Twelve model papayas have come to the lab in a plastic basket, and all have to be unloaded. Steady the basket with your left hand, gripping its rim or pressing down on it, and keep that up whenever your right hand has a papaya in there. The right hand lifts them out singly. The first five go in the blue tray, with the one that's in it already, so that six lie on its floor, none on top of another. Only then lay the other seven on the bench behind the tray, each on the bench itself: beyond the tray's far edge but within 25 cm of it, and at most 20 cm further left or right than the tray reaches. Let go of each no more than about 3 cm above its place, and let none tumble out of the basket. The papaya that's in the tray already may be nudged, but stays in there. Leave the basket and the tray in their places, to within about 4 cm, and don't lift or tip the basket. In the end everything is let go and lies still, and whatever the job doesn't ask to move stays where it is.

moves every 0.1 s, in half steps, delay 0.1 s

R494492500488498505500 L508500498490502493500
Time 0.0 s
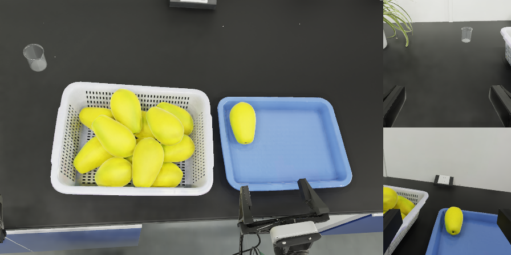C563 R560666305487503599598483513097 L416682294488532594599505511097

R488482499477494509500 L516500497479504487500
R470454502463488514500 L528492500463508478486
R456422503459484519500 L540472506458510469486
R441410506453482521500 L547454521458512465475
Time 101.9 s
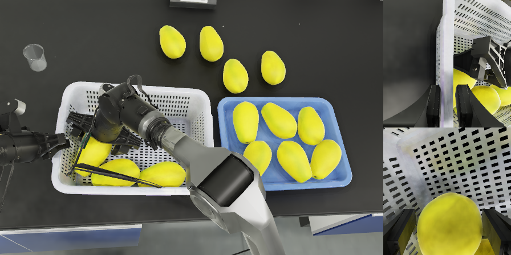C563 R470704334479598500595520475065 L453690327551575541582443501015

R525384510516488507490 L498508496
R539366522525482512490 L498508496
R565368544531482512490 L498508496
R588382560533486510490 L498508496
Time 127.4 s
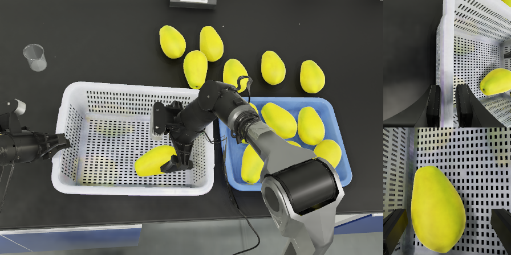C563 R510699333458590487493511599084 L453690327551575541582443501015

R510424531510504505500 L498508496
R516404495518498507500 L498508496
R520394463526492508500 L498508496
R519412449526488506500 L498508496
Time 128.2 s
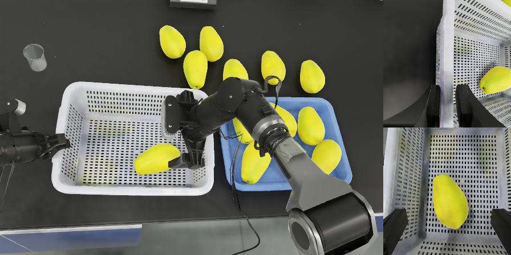C563 R512681328453588497491498600084 L453690327551575541582443501015

R504492500506496498500 L498508496
R504492500504496498500 L498508496
R504492500 L498508496
R502494500 L498508496
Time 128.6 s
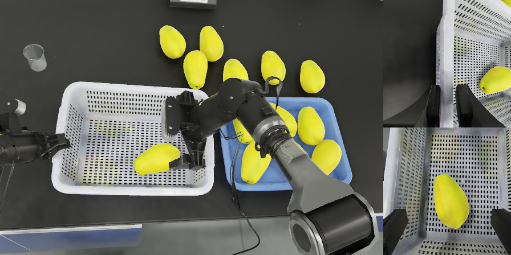C563 R513681328454589497490498599084 L453690327551575541582443501015

R502494500 L498508496
R500496500 L498508496
L498508496
L498508496
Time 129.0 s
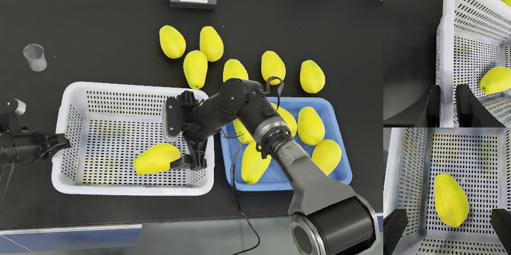C563 R513680327454589498488497599084 L453690327551575541582443501015

L498508496
R498522508504498496500 L498508496
R495548516508496493500 L498508496
R487580515509490485500 L498508496
R483606513507486480500 L498508496
R482608507505488484500 L498508496
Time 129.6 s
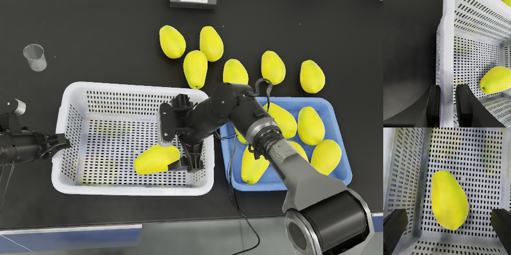C563 R512687328459591498483495598084 L453690327551575541582443501015

R482598503503490490500 L498508496
R488580501502494494500 L498508496
R490566501 L498508496
R494552500500500498500 L498508496
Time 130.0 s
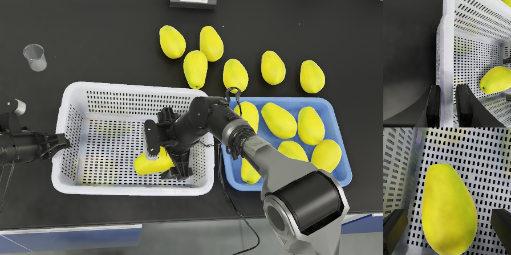C563 R508703328464593496476495597084 L453690327551575541582443501015

R496542498 L498508496
R500528500500500500464 L498508496
R500516500500500500464 L498508496
R502510502500500500479 L498508496
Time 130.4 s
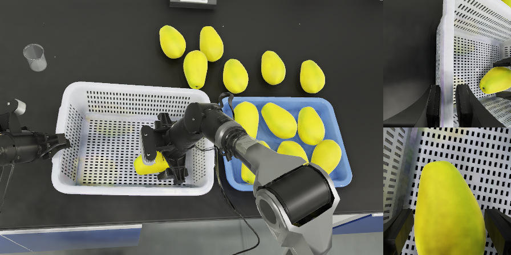C563 R508707328464593496475495597068 L453690327551575541582443501015

R504510500500502498484 L498508496
R504510500500502498484 L498508496
R504510500500502498484 L498508496
R508488497498502498490 L498508496
R513466491496502496490 L498508496
R514438495496506496490 L498508496
R516410499498512498490 L498508496
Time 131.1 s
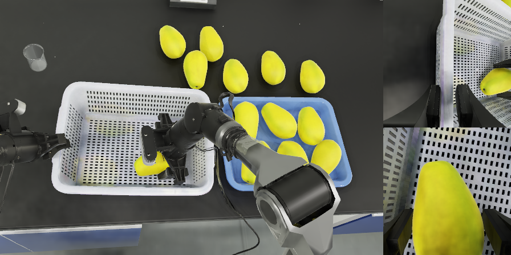C563 R509704326466594494476497597065 L453690327551575541582443501015

R525382522502530500490 L498508496
R536368538504548502490 L498508496
R548376559506560502490 L498508496
R558392572506564502490 L498508496
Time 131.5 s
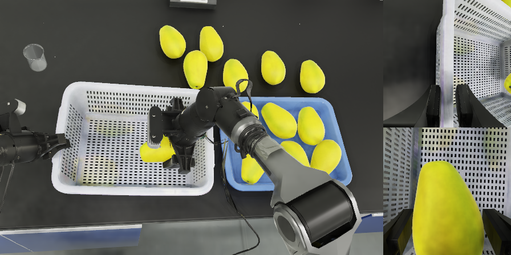C563 R512689330465594501493496600065 L453690327551575541582443501015

R554420567506552502490 L498508496
R548440559506538502490 L498508496
R530460538506520502490 L498508496
R515474521504510502490 L498508496
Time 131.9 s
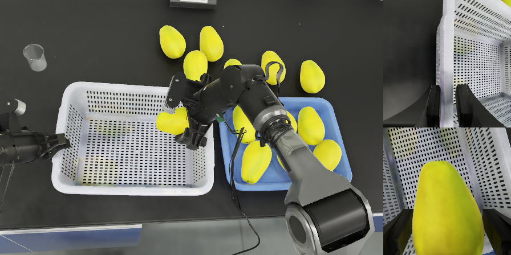C563 R519678340466593512520495598065 L453690327551575541582443501015

R505482512504504500490 L498508496
R503484510 L498508496
R503486510 L498508496
R503488510 L498508496
